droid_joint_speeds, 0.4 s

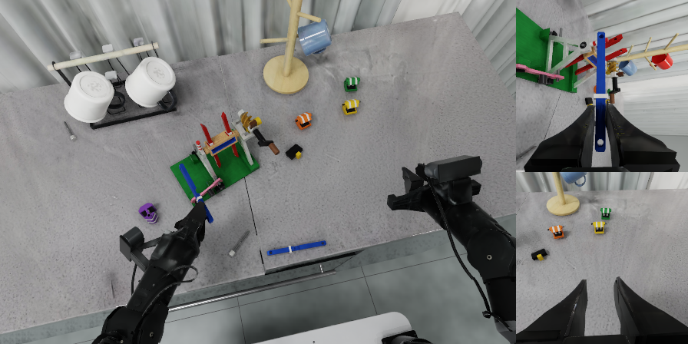R joints -19 62 -50 29 29 -32, 327 -338 178, 82 1 -57, 0 -100 -1, 27. L joints -37 74 -42 -22 -13 -59, 338 74 163, 82 -50 -29, 11 -35 93, 9. Camera 141 -2 759, 39 -7 -92, -20 -98 -1

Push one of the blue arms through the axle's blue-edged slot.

[0.00, 0.00, 0.00, 0.00, 0.00, 0.00, 0.73, -0.28, 0.36, -0.18, -0.34, -0.34, -0.23, 1.00]
